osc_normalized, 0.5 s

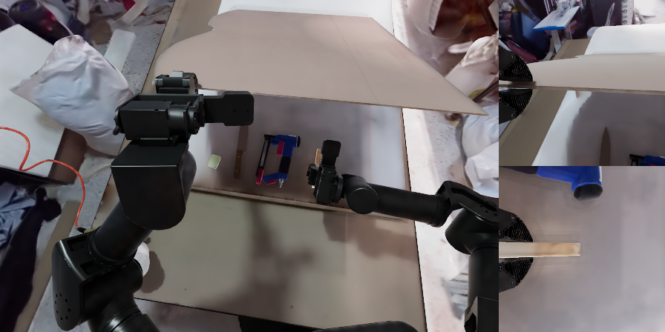R 511 -195 78, 51 -25 -82, -44 -90 1, 17. L 616 153 523, 76 -11 -64, -62 20 -76, 9. Camera 229 94 948, 38 -5 -92, -23 -97 -5

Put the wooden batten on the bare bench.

[0.004, -0.002, 0.345, -0.001, -0.005, 0.000, 1.00, 0.000, 0.000, 0.000, 0.000, 0.000, 0.000, 1.00]
